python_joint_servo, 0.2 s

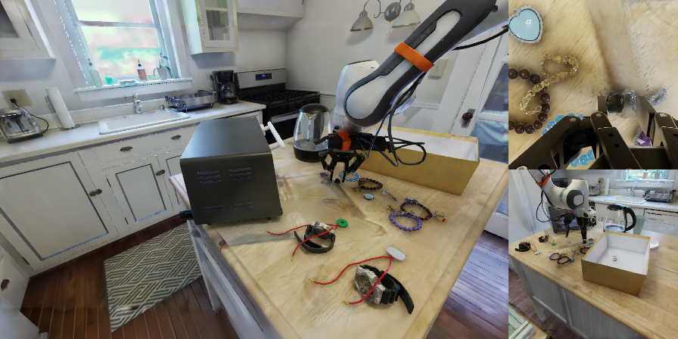R joints -23 28 13 -116 -10 145 49, 602 -108 23, 4 0 -100, 79 62 3, 34. Camera 302 467 382, 71 -53 -47, -63 -78 -6
arm.servo_j([-0.402, 0.497, 0.223, -2.022, -0.182, 2.525, 0.861])
arm.gripper.move(0.034)

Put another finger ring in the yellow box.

arm.servo_j([-0.399, 0.512, 0.221, -2.000, -0.182, 2.488, 0.860])
